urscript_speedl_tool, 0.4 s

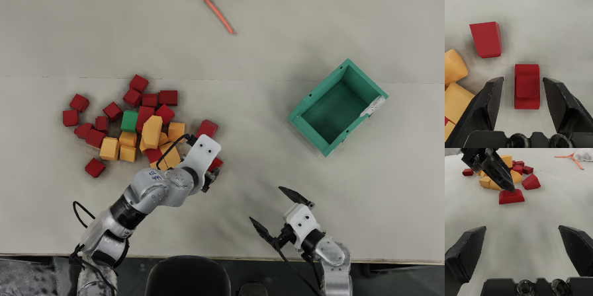R 93 1171 205, -69 30 66, 70 4 71, 82. L -31 1184 300, 34 81 48, 81 1 -59, 44. Camera 1227, 0 96 27, 100 0 0

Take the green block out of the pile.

speedl(in_tool([0.000, 0.000, 0.000, 0.00, 0.00, 0.00]), a=5) # right
rq_move(0) # right
speedl(in_tool([0.026, -0.127, -0.113, 0.22, 0.02, -0.28]), a=5) # left
rq_move(115) # left
